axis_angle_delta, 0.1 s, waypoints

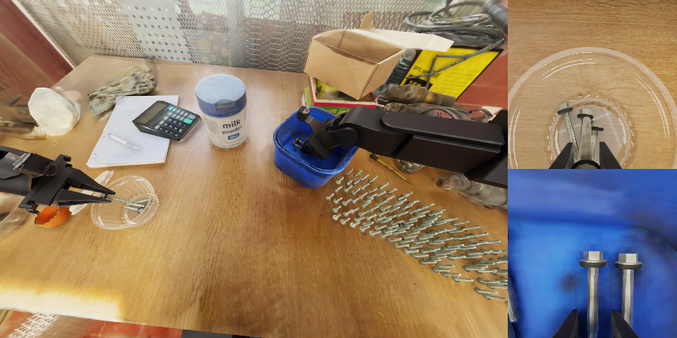R 544 -123 19, 33 33 -88, 82 -57 10, 20. L 327 346 85, 2 -74 -68, -100 -1 -2, 15. Base. Camera 218 26 410, 52 2 -85, 6 -100 1

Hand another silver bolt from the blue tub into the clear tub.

right position: 0.1 0.0 -0.1; rotation: -0.30 0.94 0.14 0.1
left position: 0.1 -0.2 -0.2; rotation: -0.60 -0.68 -0.42 0.4; gripper: 0.0
base: 0.0 0.0 0.0
